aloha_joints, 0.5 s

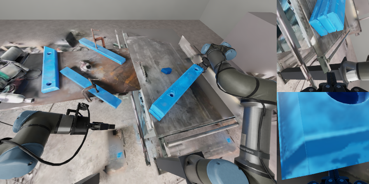R joints -114 -155 -33 -100 110 -142, 704 -739 37, -12 45 -88, 91 40 8, 0. L joints -79 -73 -142 -81 34 47, 282 67 186, -7 -87 -49, -34 -44 83, 0. Camera 149 9 705, 52 -18 -84, -19 -98 9
[-1.384, -1.267, -2.480, -1.415, 0.598, 0.820, 0.00, -1.993, -2.702, -0.578, -1.739, 1.913, -2.486, 0.01]

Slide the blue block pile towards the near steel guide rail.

[-1.445, -1.365, -2.504, -1.319, 0.537, 0.826, 0.00, -1.990, -2.669, -0.647, -1.712, 1.914, -2.485, 0.00]
